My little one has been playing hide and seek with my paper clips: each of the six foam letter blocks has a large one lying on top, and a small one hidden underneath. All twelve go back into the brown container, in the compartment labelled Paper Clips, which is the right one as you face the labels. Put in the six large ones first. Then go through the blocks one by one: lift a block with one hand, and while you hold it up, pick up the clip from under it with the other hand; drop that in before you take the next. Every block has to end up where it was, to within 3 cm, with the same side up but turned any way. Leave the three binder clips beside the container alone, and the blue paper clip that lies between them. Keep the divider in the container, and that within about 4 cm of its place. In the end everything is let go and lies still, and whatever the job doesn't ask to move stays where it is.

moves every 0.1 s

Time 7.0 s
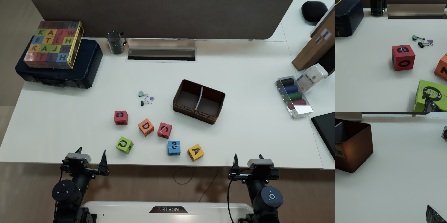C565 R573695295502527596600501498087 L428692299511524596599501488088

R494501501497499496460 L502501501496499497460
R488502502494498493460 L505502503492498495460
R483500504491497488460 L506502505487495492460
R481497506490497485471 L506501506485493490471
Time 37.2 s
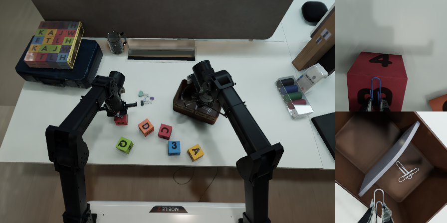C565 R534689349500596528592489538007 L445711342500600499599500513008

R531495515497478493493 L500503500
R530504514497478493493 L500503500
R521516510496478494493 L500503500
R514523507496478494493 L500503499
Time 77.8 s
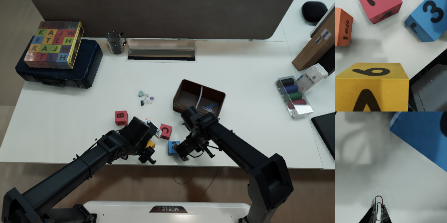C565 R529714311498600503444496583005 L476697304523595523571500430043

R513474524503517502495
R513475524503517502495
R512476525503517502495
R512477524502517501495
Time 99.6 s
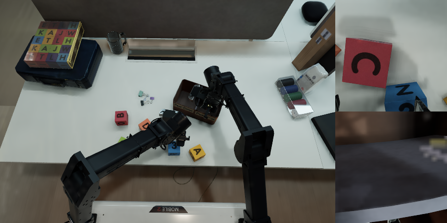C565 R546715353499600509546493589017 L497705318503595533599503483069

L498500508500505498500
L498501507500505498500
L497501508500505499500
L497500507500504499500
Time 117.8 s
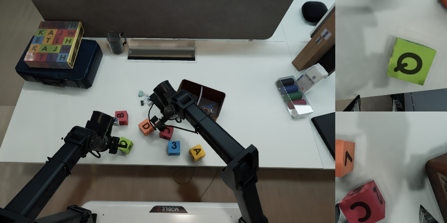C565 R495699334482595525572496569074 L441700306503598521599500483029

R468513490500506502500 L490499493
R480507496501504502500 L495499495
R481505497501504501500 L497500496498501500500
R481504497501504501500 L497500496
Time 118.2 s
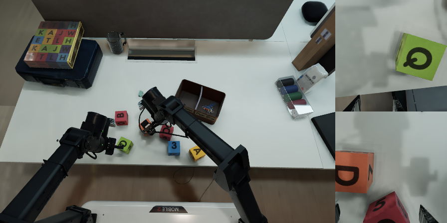C565 R487703331481595525576498565074 L438700305503598520599500483029

R480507495501504501500 L497499495
R486504495 L498499497
R489502498501502500500 L499499497
R491501501502503500500 L499500497
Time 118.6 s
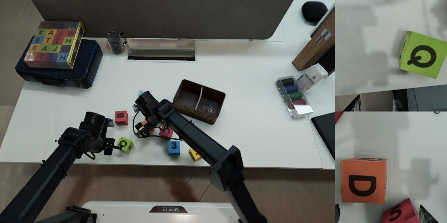C565 R482705329481595524578500563074 L437700304503598520599501483029

R490503498 L499500496
R491503497 L500500497
R492501499501501500500 L500499497
R492501501 L500499497
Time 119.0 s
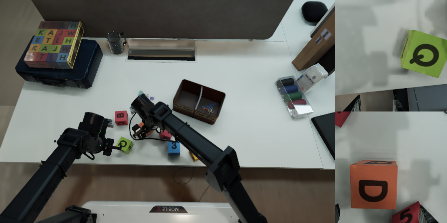C565 R479706328481595524578500562074 L437700304503598520599501483029

R492501500501502500500 L500499497
R493502498 L500500497
R496501498 L501500497
L501500497
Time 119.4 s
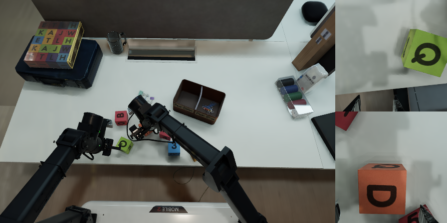C565 R476707327481595524579501561074 L436700304502598520599501483029

R500499502 L502499498
R500499502 L502499498
R500499502 L501499498
hold
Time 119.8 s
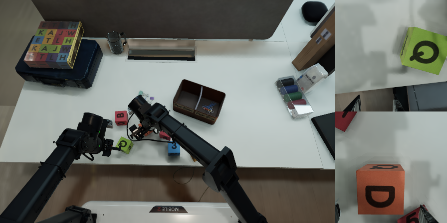C565 R476707328481595525579500561074 L436700303503598519598500482029

hold
hold
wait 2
R500506501500502500500
R500513502500504500500
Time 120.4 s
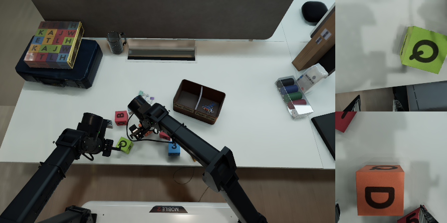C565 R476708328482595526580499560074 L436700303504598519598500482029

R499517504500503500500
R498516504
R498512503
R499509503
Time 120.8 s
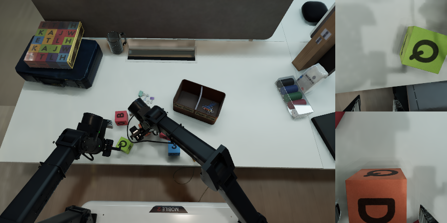C565 R476713328483595526581499559074 L436700303504598519598500482029

R499508503
R499509503
R499509503
R500508503
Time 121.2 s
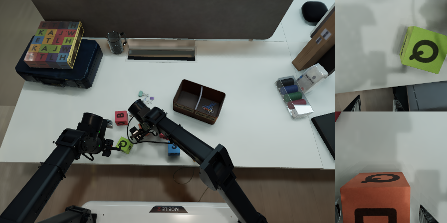C565 R475716329483595526581499559074 L436700303504598519598500482029

R500504502
R501501502
R501500502501501501464
R501500502501501501464
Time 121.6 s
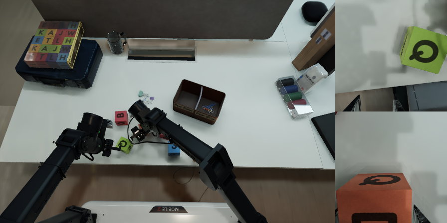C565 R476718329483595526581499559053 L436700303504598519598500482029

R501498502500501501476
R500496502501501501494
R500496501500500501495
R499497500500500500495
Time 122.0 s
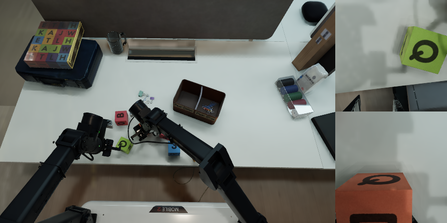C565 R476718329483595526582499558043 L436700303504598519598500482029

R499498500500500500495
R500499500500500500505
hold
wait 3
R500492499
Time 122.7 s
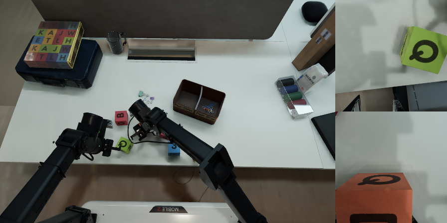C565 R476717329483595526582499558043 L436700303504598519598500482029

R500483499
R500471500
R500464499
R505463497
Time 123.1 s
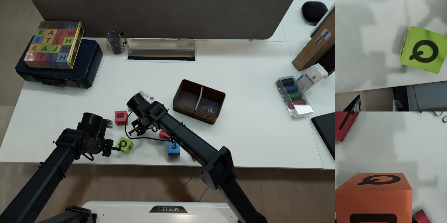C565 R475705330481594527582499558043 L436700303504598519598500482029

R510468495
R521476491 L506502505499501500500
R528476491 L513504509498502501500
R532483491 L520508515497504501500
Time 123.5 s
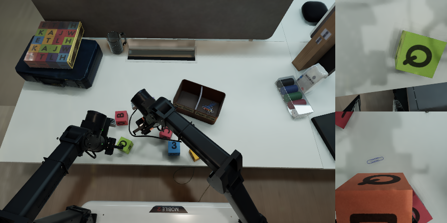C565 R482696327483595526582499557043 L438700305504598518598500480029

R533493492 L524509518496505502500
R533500492 L526510520496506502500
R532501491 L526509520496506502500
R531500492 L525510519496506503500
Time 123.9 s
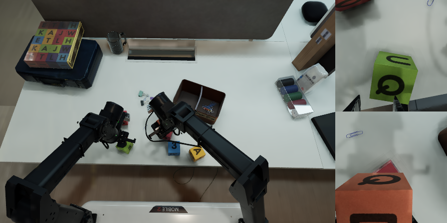C565 R498694322484595526582498557043 L450704313503599512596500471029

R531501492 L525510518496506503500
R532501492 L525510517495506503500
R533502492 L525510518495506502500
R532502492 L525510517495506502500
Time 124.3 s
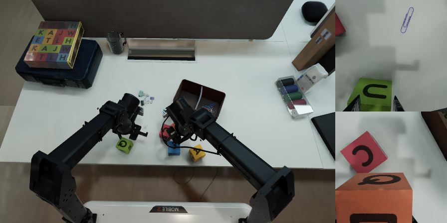C565 R512695318484595526583499556043 L460707321502600506593501463029

R532502491 L525510516495506502500
R532502491 L523510514495506502500
R533502491 L520510512495506501500
R533503491 L516509509496505501500
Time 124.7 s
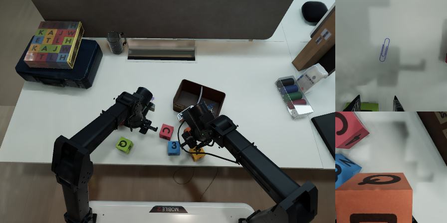C565 R525695313483595526583499556043 L469711328501600502590500457029

R533503490 L513509506497504501500
R532503490 L510508504497503501500
R533503491 L507508503498502501500
R533503491 L505507502
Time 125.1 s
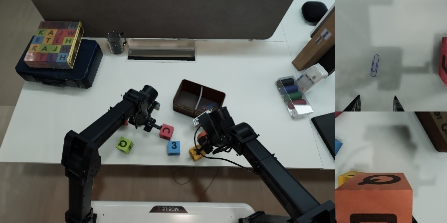C565 R539696309483595527583499556043 L473713330500600499589499454029

R532503490 L505506501
R533503490 L505506502499501501500
R533504489 L505506502
R519503492 L503504500
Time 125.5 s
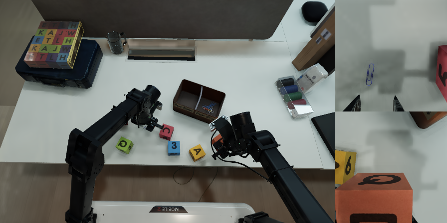C565 R552696305483595528583499556043 L475715331500600499588499453029

R516503493 L501502499
R517503493
R521504492 L499502499
R511503494 L499502498
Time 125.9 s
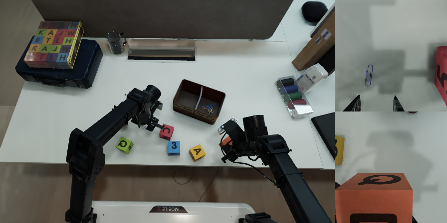C565 R559697303483595528583499556043 L475715331500600499588499453029

R507503495 L499502498
R508502496 L499502499
R509503496 L499502499
R507503496
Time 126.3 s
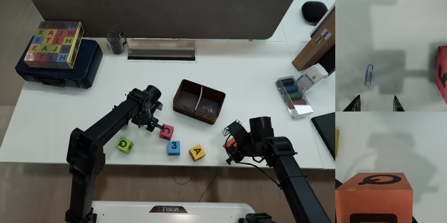C565 R563697302483595528583499556043 L475715331500600499588500453029

R505502496
R505502496
R505502497
R505503497
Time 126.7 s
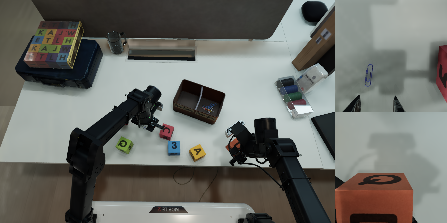C565 R565697301482595528582499557043 L475715331499600498588500453029

R502502498
R499502498
R498502498
R498502499
R498502499
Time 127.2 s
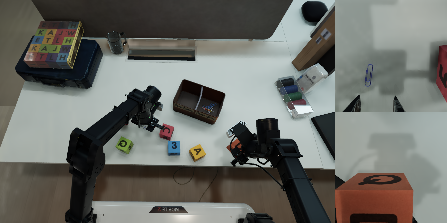C565 R566697301482595528582499557043 L475715331499600498588500453029

R498502499
R498502499
R499502499
hold
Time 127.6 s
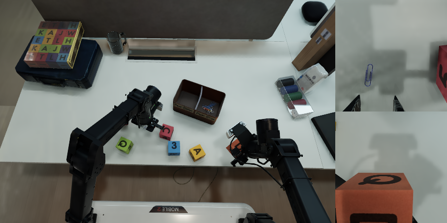C565 R565697300481594527582500558043 L475715331499600498588500453029

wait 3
L498505502499505500500
L496511505499509500500
L496515506500511499500
L497514506500510499500
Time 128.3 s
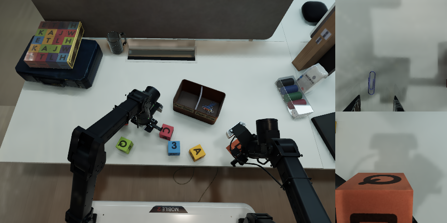C565 R565698300481595527582500558043 L473719332499600498584500445029

L498511505500508499500
L500507503500505499500
L500506502
L501507501
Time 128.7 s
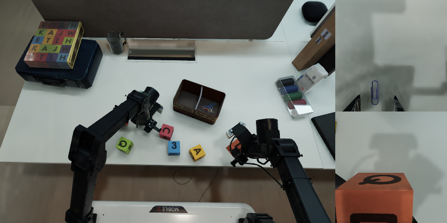C565 R565698300481595527582500558043 L473721333499600498581500441029

L501509501
L500509501500501499500
L500507501
L501507501500501499471
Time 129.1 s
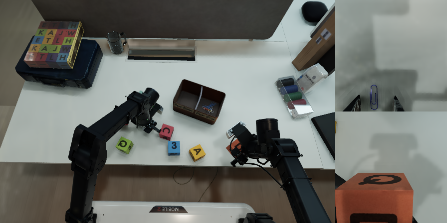C565 R565698300481595527582500558043 L473723333499600498580500440029

L501507501500501499471
L500507500499501500485
L500507499
L500507499
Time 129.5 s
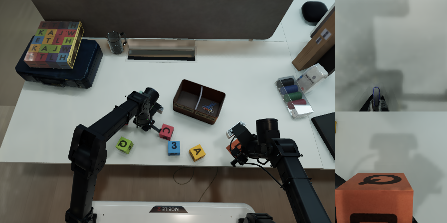C565 R565698300481595527582500558043 L473723333499600499580500440006

L500506499
L500506499
L500507499
L500507498
L500507499
L501500499502500496496
L501494499505500493496
L506485501510500489496
L513476505514500485496
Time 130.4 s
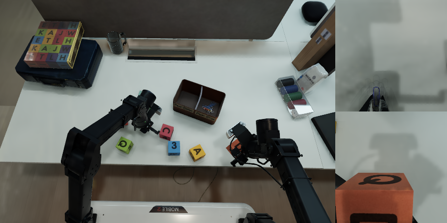C565 R565698300481595527582500558043 L473721332507600506580498440006

L523470512517500483496
L529472514517500483496
L533476513516500484496
L534477513516500484496
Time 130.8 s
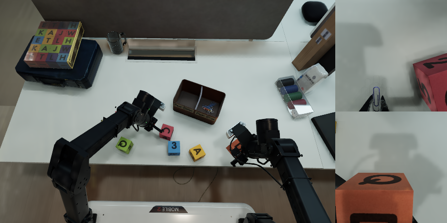C565 R565698300481595527582500558043 L482712335525594525579495439006

L536476514515499484496
L536476515514499485496
L536476514513500486496
L535476514512500487496
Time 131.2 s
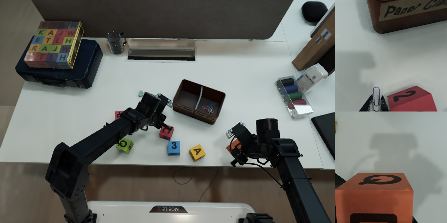C565 R565698300481595527582500558043 L494706339539584539578493438006

L535476513510500488496
L536475513509499489496
L536476514508499490496
L535478513507499492496
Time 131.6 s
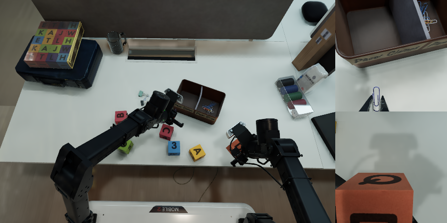C565 R565698300481595527582500558043 L506698342548575546577489437006

L533478514507499493496
L533478513506500493496
L533478513505500494496
L533478513504499495496
